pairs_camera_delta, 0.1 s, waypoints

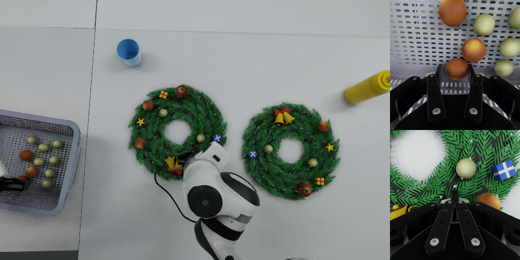R 6 73 833, -5 -21 98, 100 -5 4, 0. L -548 163 783, -2 15 99, 99 12 0, 44. Camera 867, 1 -15 -99

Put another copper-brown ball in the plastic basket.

R: position x=+7 y=+3 z=+14 rotation rx=-0.9 ry=+1.0 rz=+0.7 grip=+1 | L: position x=+1 y=+0 z=-3 rotation rx=+0.4 ry=-0.1 rz=-0.2 grip=-1
